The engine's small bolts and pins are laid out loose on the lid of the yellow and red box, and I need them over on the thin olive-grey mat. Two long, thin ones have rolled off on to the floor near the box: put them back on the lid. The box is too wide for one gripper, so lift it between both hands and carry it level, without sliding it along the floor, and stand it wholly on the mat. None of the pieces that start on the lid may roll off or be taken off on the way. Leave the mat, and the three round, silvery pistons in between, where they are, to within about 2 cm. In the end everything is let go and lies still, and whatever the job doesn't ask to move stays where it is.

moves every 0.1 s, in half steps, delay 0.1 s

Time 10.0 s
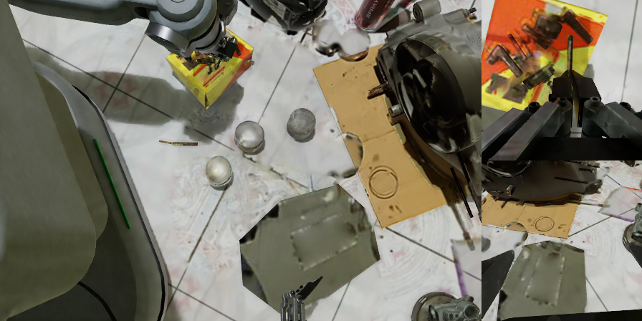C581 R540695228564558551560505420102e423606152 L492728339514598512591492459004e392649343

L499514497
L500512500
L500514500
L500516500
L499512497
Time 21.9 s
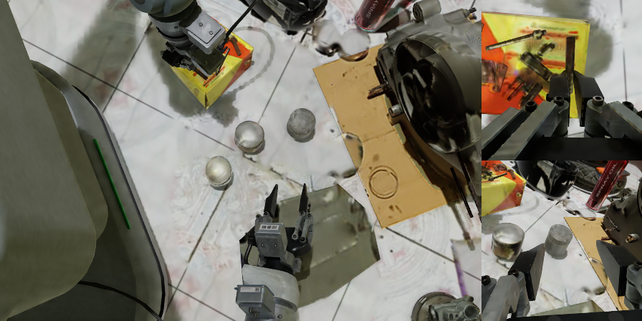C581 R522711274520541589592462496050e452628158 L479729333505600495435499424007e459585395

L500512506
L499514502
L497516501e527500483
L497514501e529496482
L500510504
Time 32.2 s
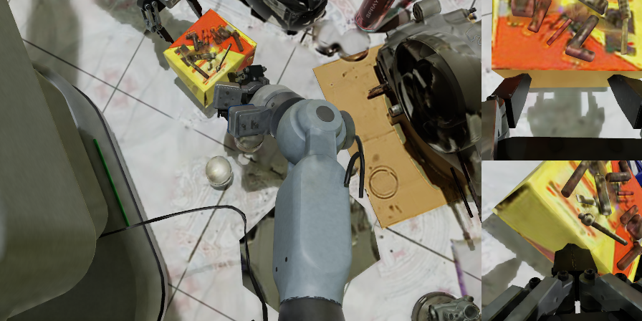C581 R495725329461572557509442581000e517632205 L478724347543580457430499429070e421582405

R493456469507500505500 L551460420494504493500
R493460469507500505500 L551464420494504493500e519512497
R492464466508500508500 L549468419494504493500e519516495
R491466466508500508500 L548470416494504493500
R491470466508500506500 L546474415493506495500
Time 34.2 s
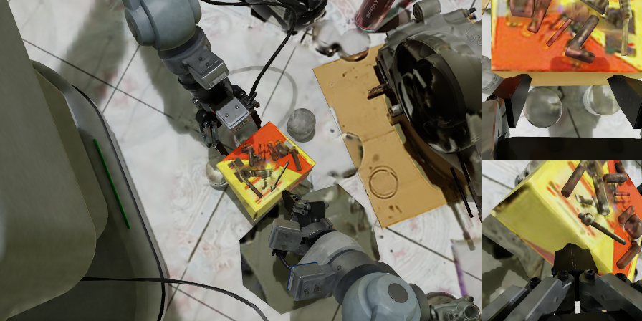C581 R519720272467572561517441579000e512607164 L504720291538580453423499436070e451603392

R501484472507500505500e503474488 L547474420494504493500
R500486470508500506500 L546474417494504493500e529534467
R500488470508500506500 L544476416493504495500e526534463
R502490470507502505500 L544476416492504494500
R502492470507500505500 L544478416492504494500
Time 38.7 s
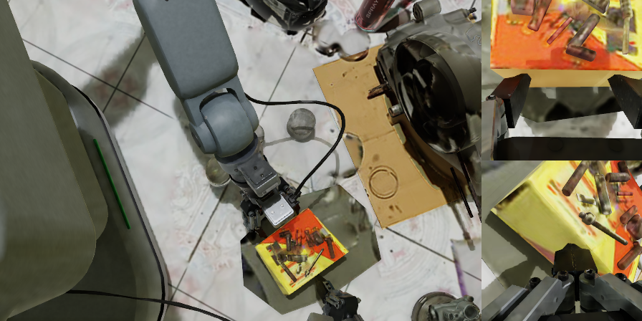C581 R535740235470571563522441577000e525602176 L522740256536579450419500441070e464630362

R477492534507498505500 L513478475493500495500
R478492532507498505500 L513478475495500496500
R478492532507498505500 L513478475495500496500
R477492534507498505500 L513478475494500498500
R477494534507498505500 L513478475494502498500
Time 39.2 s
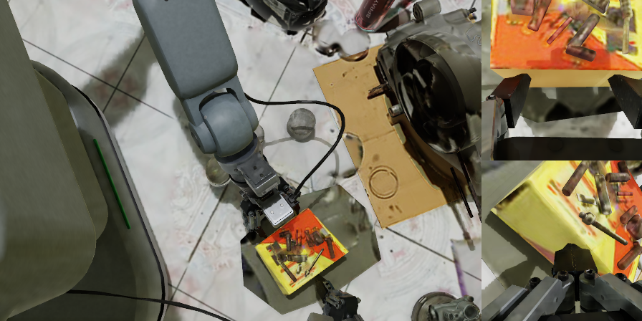C581 R535740235470571563522441577000e525602176 L522740256536579450419500441070e464630362

R481494529507498505500 L511480479493502495500
R486494522507498505500 L509482484493502495500
R494496508505500504500 L500488500495500496500
R505498493505500504500 L491496511
R515492474e514500519 L478490526
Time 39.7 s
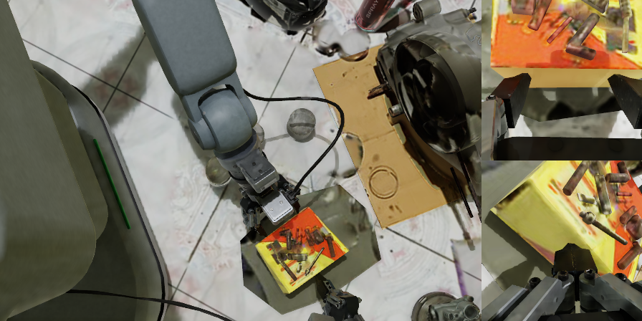C581 R535740236469570565522439576000e526602177 L522740257537578449419500442070e463629364

R529486458e515488515 L469482537e464492544
R529456458496500498526 L473450534500500500513e465480553
R524428469498500499526 L479422519497500501513
R517410481502500501540 L486402507496502498528
R510412487502500501540 L490404513498502499521
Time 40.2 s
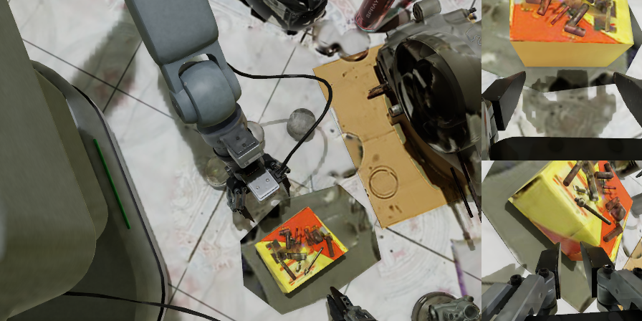C581 R541727227468569565523439576029e529593175 L516727266537578449419500441087e456624375

R506436490500500500532 L491428507498500499514
R502458494499500502517e513456505 L495450502e484486522
R497480501501498503505e512478512 L494478500e487498510
R497494501 L499490497
L497498497
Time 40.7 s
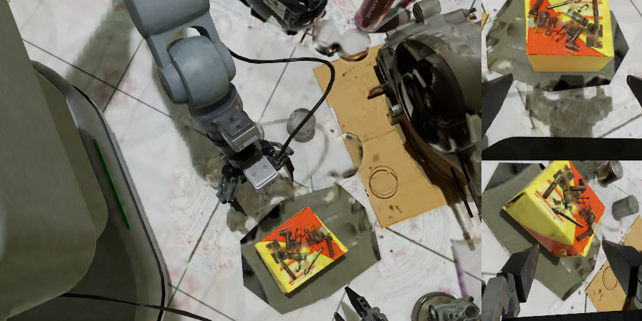C581 R542718225468569565523439576060e531582174 L515717267537577448419500441100e453619381

L497498497
L497500497
L497500497
hold
hold
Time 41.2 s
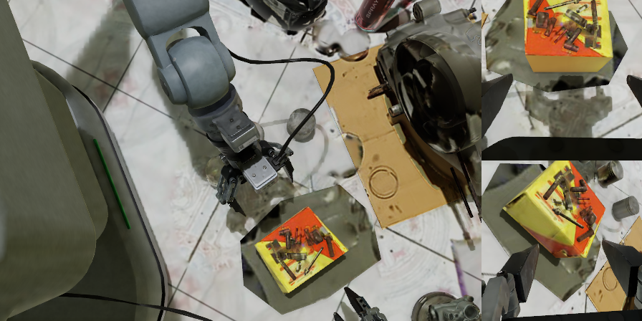C581 R542718225468569565523439576060e531582174 L514717267537577448419500441100e453619381

hold
hold
hold
hold
hold
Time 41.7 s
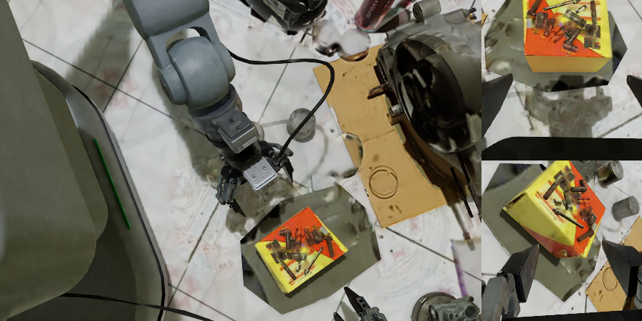C581 R542718225468569565523439576060e531582174 L514717267537577448419500441100e453619381

hold
hold
hold
hold
hold
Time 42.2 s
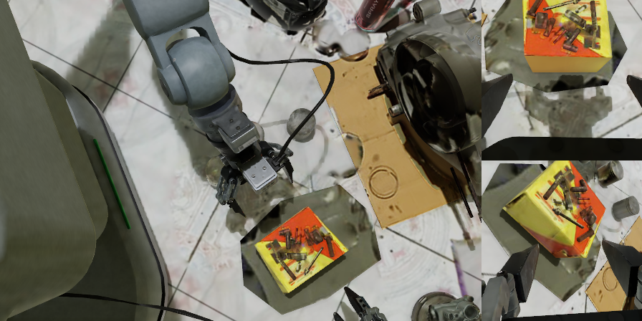C581 R542718225468569565523439576060e531582174 L514717267537577448419500441100e453620381

done
